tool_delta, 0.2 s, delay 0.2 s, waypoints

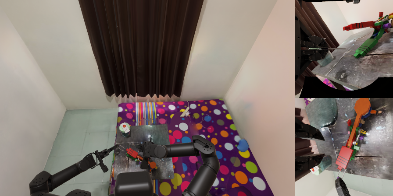R -33 1143 471, -23 87 44, -96 -27 3, 38. L -226 1234 512, 66 39 65, -57 81 10, 7. Camera 1335, 2 76 65, 100 -2 0

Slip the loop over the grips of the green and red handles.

R500500500500500500501 L528527525512502519493
